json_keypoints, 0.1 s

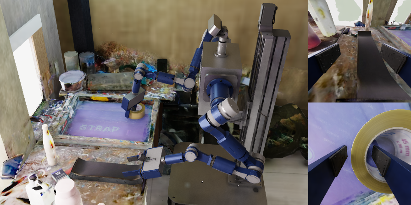R 490 -130 150, 23 -13 -97, -49 -87 0, 50. L 389 395 236, 93 -2 -36, -1 -100 1, 86. Camera 110 1492 1367, 12 -82 -56, -99 -14 0
{"right": {"points": [462.8, -114.3, 265.8, 507.1, -99.1, 149.9, 472.6, -160.0, 149.9]}, "left": {"points": [276.7, 396.9, 279.2, 388.0, 342.0, 236.9, 389.3, 447.9, 235.6]}}

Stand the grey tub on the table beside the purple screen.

{"right": {"points": [462.5, -115.1, 267.2, 506.9, -99.9, 151.3, 471.8, -160.8, 151.1]}, "left": {"points": [276.6, 396.8, 278.9, 388.0, 341.9, 236.8, 389.3, 447.9, 235.6]}}
